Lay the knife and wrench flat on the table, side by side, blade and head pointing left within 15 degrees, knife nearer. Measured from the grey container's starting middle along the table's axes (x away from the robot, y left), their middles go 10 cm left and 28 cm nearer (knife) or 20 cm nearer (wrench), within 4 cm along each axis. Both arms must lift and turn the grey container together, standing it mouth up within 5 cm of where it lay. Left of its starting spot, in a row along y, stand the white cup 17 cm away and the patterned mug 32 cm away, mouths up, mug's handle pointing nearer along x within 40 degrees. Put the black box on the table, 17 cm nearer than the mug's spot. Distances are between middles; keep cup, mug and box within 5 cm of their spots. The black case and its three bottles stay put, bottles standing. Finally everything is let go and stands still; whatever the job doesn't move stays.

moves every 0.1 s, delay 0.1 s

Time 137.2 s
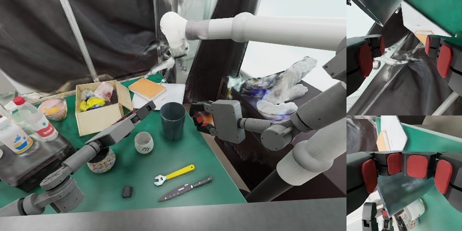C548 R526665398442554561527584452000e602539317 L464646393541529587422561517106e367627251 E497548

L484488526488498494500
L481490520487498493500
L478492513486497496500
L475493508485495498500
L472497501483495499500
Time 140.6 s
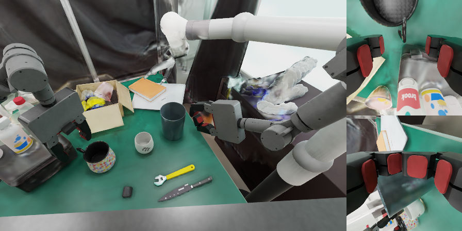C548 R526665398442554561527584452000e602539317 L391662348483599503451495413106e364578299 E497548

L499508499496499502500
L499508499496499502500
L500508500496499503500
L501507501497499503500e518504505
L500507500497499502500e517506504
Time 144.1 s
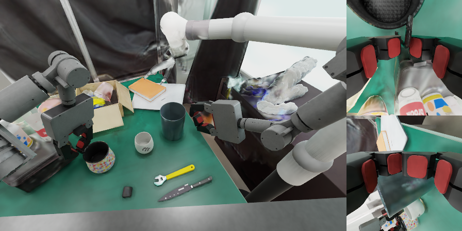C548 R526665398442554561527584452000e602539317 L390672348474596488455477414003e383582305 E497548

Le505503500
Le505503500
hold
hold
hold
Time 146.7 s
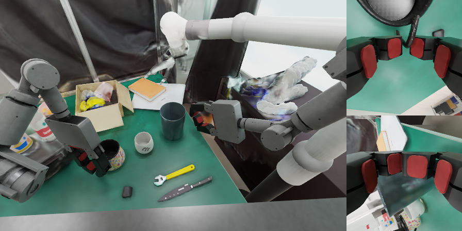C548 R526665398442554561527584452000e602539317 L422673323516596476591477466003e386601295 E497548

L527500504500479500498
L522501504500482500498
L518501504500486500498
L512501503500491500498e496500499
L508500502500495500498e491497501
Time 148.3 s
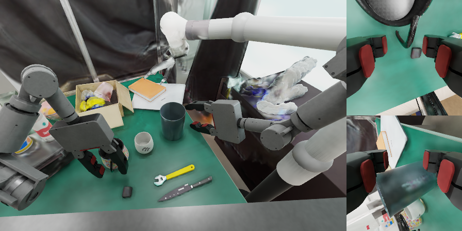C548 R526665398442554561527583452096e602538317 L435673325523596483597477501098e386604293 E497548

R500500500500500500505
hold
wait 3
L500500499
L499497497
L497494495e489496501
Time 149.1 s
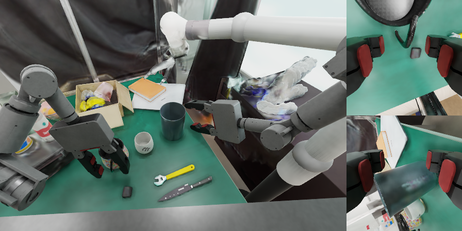C548 R526665398442554561527583452106e602538317 L435673325523596483597477501106e386604293 E497548

L496489498e487491504
L497486500
L499480509501501500500
L499477516502502501500
L502467536506503502500e498462522
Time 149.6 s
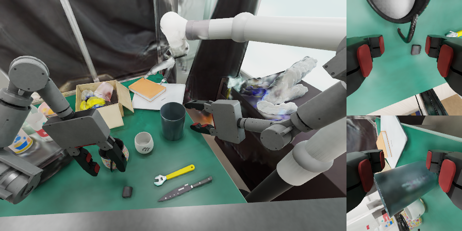C548 R526665398442554561527583452106e602538317 L433666326523596484597477501106e383598296 E497548

L504460551509504503500e501450526
L504462548509504502500
L503467541508504502500
L502478526505503502500
L502486514503502501500
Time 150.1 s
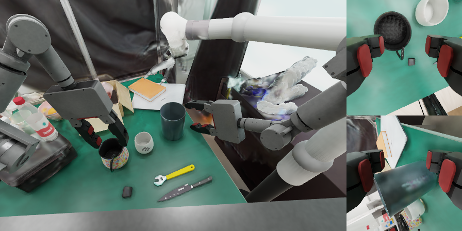C548 R526665398442554561527583452106e602538317 L435648347518598495598481492106e385579306 E497548

L501493507
L500499502
hold
hold
hold
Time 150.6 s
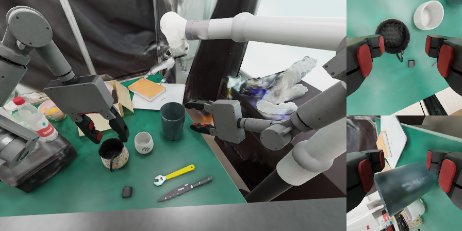C548 R526665398442554561527583452106e602538317 L435646350518598496598482490106e387576307 E497548

hold
hold
hold
hold
hold
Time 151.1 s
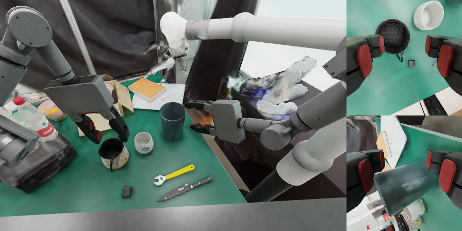C548 R526665398442554561527583452106e602538317 L435646350518598496598482490106e387576307 E497548

hold
hold
hold
hold
hold
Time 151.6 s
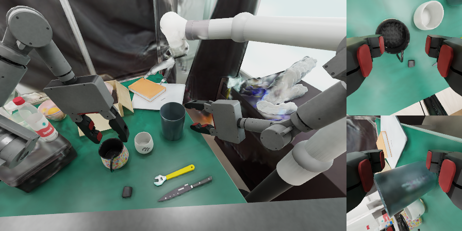C548 R526665398442554561527583452106e602538317 L435646350518598496598482490106e387576307 E497548

done
